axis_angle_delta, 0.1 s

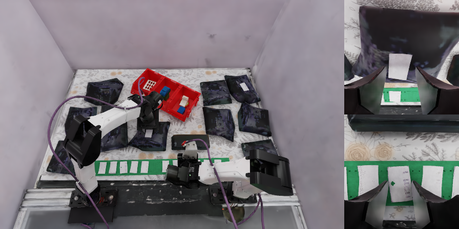R 136 -109 20, 71 -1 -71, 0 -100 1, 36. L 300 69 69, 24 -1 -97, 0 -100 0, 48. Camera -126 -34 912, 52 -1 -85, -2 -100 0

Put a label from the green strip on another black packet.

right position: -0.1 -0.2 -0.4; rotation: -0.65 0.76 0.00 0.7; gripper: 2.6
left position: -3.6 -0.8 3.9; rotation: -0.97 -0.23 0.02 14.6; gripper: 4.8
